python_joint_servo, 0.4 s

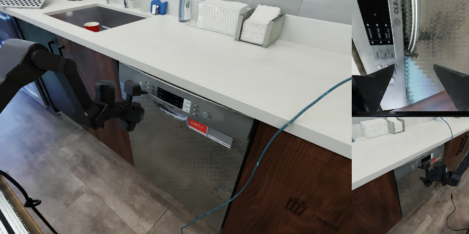R joints 16 154 73 62 14 96, 568 115 -149, 95 1 -31, -31 1 -95, 86. Camera 122 -410 332, 60 49 -63, 64 -77 1
arm.servo_j([0.272, 2.693, 1.277, 1.088, 0.252, 1.672])
arm.gripper.move(0.086)

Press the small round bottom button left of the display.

arm.servo_j([0.268, 2.704, 1.304, 1.071, 0.242, 1.669])
